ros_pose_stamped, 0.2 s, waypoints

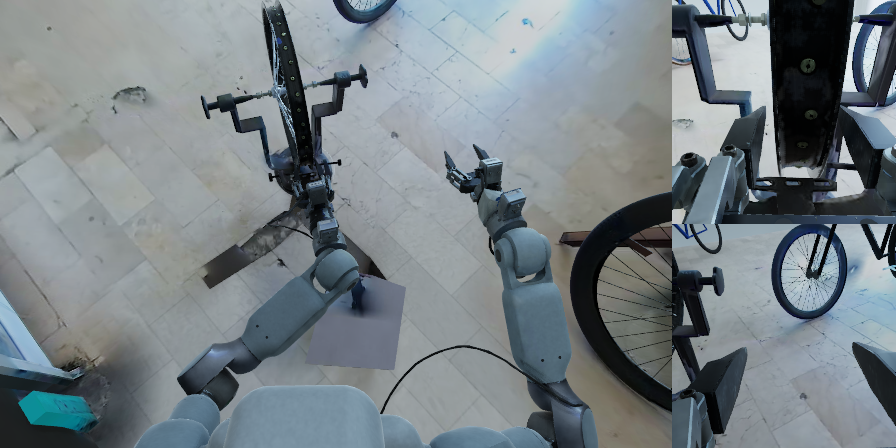R 664 -322 517, 93 25 -25, 26 -97 -2, 71. L 675 42 438, 96 26 -8, 26 -97 -1, 47. Camera 73 -27 1507, 38 0 -92, -1 -100 0
right_pose: {position: {x: 0.6638, y: -0.3222, z: 0.5169}, orientation: {x: -0.786, y: -0.097, z: -0.604, w: 0.086}}
right_gripper: {position: 0.0707}
left_pose: {position: {x: 0.6746, y: 0.0417, z: 0.4384}, orientation: {x: -0.729, y: -0.092, z: -0.672, w: 0.093}}
left_gripper: {position: 0.0472}

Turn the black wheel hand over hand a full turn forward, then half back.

right_pose: {position: {x: 0.6604, y: -0.3056, z: 0.5110}, orientation: {x: -0.783, y: -0.102, z: -0.607, w: 0.087}}
right_gripper: {position: 0.0698}
left_pose: {position: {x: 0.6746, y: 0.0407, z: 0.4438}, orientation: {x: -0.728, y: -0.086, z: -0.673, w: 0.094}}
left_gripper: {position: 0.0331}
